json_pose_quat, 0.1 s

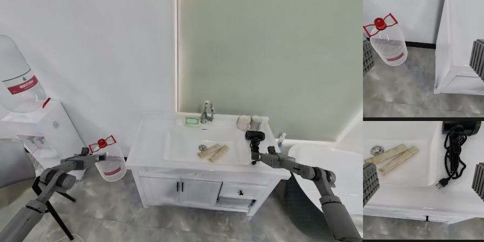R 610 -436 214, 75 1 -66, 0 -100 -1, 81. L 613 420 216, 75 -2 -66, -2 -100 1, 81. Base. Camera 56 -2 945, 74 -2 -67, -2 -100 1
{"right": {"position": [0.610, -0.436, 0.214], "rotation": [0.004, -0.911, 0.003, -0.411], "gripper": 0.081}, "left": {"position": [0.613, 0.420, 0.216], "rotation": [0.009, 0.910, -0.008, 0.414], "gripper": 0.081}, "base": [0.000, 0.000, 0.000]}

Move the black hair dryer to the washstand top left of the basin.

{"right": {"position": [0.610, -0.435, 0.214]}, "base": [0.010, 0.001, 0.003]}
